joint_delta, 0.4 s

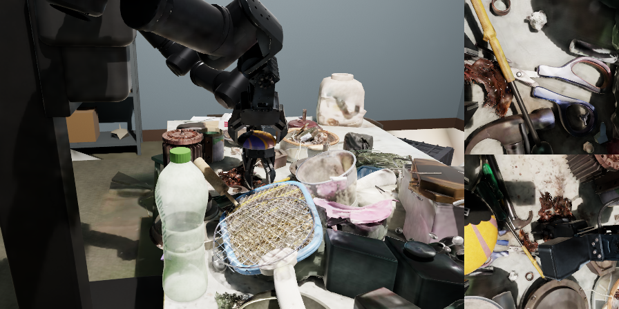R joints -12 -87 34 -126 -33 28 45, 334 -281 202, 9 50 -86, 98 -17 0, 87. L joints -43 1 -77 -71 0 56 -43, 387 -119 16, 0 -34 -94, -100 -1 0, 45. Camera 133 -1102 476, 16 92 -34, 99 -17 1

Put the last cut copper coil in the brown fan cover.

R500500500500500500500459 L438498430523635480567495
